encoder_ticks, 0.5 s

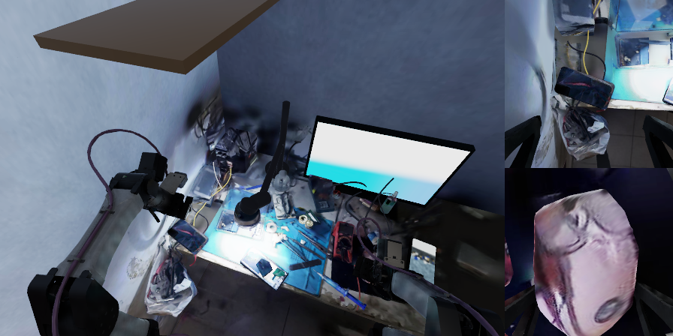R joints -12 72 19 -12 6 12, 229 -378 26, 39 -20 -90, -44 -90 0, 81. L joints -4 86 83 -63 5 11, 343 275 240, 39 -11 -91, -26 -96 0, 89. Camera -95 20 879, 69 2 -72, 2 -100 -1
1907,2868,2269,1913,2116,2190,81,2007,3023,2987,1328,2101,2171,89

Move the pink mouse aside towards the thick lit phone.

1730,2727,2379,1670,2039,2031,59,2007,3023,2987,1328,2101,2171,90
